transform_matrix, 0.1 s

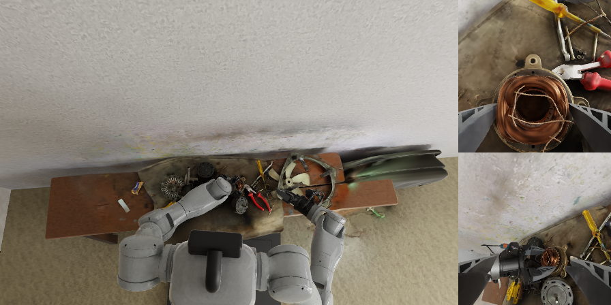R 304 -261 258, 56 73 -39, 13 -55 -82, 79. L 359 -46 61, 30 -31 -90, -71 -70 0, 73. Camera 62 -26 1494, 32 1 -95, 8 -100 1
right matrix: 0.815 0.135 0.563 0.304 -0.411 -0.551 0.726 -0.261 0.408 -0.824 -0.394 0.258; gripper: 0.079
left matrix: 0.635 -0.713 0.297 0.359 -0.644 -0.701 -0.306 -0.046 0.426 0.003 -0.905 0.061; gripper: 0.073

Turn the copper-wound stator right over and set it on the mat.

right matrix: 0.816 0.134 0.563 0.304 -0.410 -0.552 0.726 -0.261 0.408 -0.823 -0.395 0.258
left matrix: 0.635 -0.713 0.297 0.360 -0.644 -0.701 -0.306 -0.046 0.426 0.003 -0.905 0.064; gripper: 0.031
